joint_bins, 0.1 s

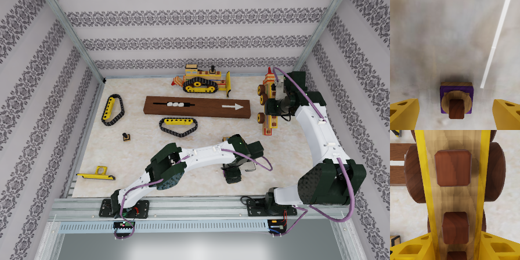R joints -4 83 77 -54 0 -1, 359 -324 202, 51 -3 -86, -3 -100 2, 31. L joints -69 136 119 -70 0 10, 146 -143 34, 0 -3 -100, -99 -14 0, 64. Camera -102 2 848, 49 1 -87, -1 -100 -1

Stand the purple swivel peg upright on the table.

128 128 128 128 128 128 0 128 128 126 131 128 128 175
